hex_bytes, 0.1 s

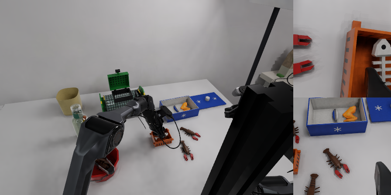R 315 408 461, -19 61 77, 97 0 24, 17. L 69 615 515, 37 93 3, 37 -11 -92, 20. Camera 650, 0 60 80, 100 0 0

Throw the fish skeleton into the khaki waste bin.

800800800800800800D3A80E78971F8498AF7D5DC5
